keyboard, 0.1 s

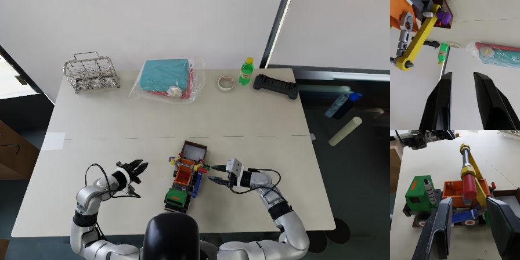R 66 832 283, -93 26 27, 29 7 95, 34. L -182 841 323, 54 49 69, -84 22 50, 23. Camera 995, 1 88 48, 100 -1 0

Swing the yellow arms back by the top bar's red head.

-
